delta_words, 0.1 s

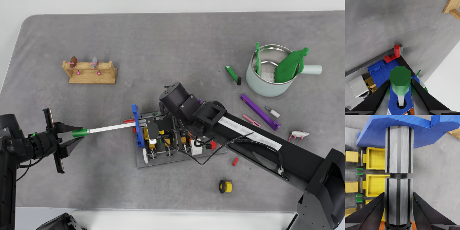R -42 727 319, -40 84 37, -16 -46 87, 30. L -286 726 276, 55 66 51, -14 -53 83, 20. Camera 866, -3 91 41, 100 3 0

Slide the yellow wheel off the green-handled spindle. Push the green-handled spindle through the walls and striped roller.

R right 0 tipaway 0 close 30 L right 9 up 1 away 1 tipnear 2 cw 1 tipright 1 close 20
